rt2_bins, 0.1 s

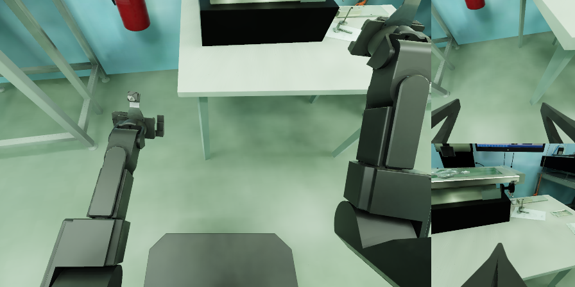R 675 -333 242, 97 -18 -18, -19 -98 0, 0. L 613 258 -18, 85 6 -52, -1 -99 -13, 99. Base. Camera 216 25 485, 51 0 -86, 0 -100 0

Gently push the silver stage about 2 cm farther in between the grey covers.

0 128 128 128 128 128 128 255 128 128 128 128 128 128 3 130 125 130
